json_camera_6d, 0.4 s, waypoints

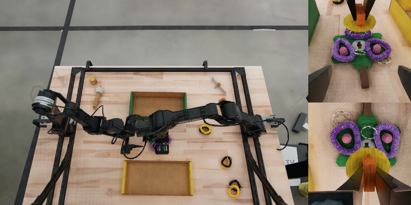R 37 167 995, 4 41 91, -1 -91 41, 12. L -59 173 1018, 86 29 41, -10 90 -42, 79. Camera 1047, -1 -41 -91
{"right": {"position": [0.037, 0.167, 0.995], "rotation": [-0.999, 0.025, 0.028, -0.011, -0.913, 0.409], "gripper": 0.012}, "left": {"position": [-0.059, 0.173, 1.018], "rotation": [0.496, -0.317, -0.809, -0.104, 0.903, -0.418], "gripper": 0.079}}

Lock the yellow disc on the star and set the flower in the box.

{"right": {"position": [0.029, 0.168, 0.998], "rotation": [-0.999, 0.017, 0.029, -0.003, -0.911, 0.412], "gripper": 0.000}, "left": {"position": [-0.061, 0.175, 1.020], "rotation": [0.474, -0.318, -0.821, -0.114, 0.903, -0.415], "gripper": 0.080}}
